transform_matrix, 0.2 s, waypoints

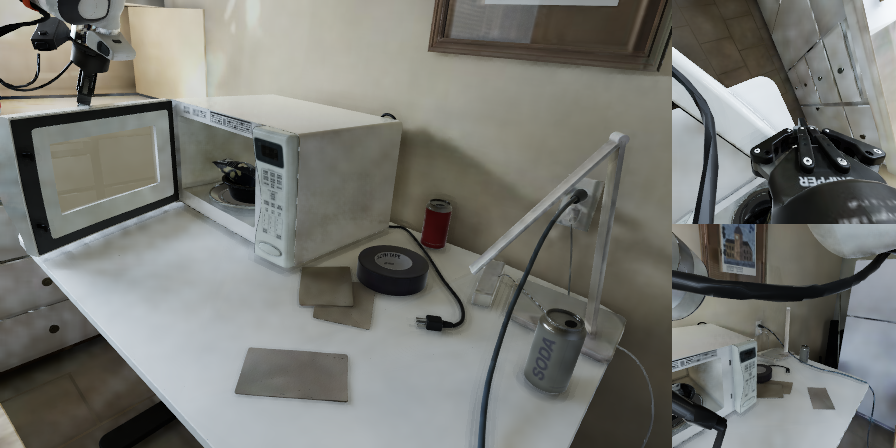R 449 619 286, -12 40 -91, 44 84 31, 0. Camera 58 -508 479, 71 59 -39, 66 -75 7
matrix: -0.889 0.442 -0.119 0.449 0.365 0.842 0.396 0.619 0.275 0.309 -0.910 0.286; gripper: 0.000

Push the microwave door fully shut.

matrix: -0.942 0.314 -0.118 0.446 0.253 0.896 0.364 0.602 0.220 0.313 -0.924 0.286
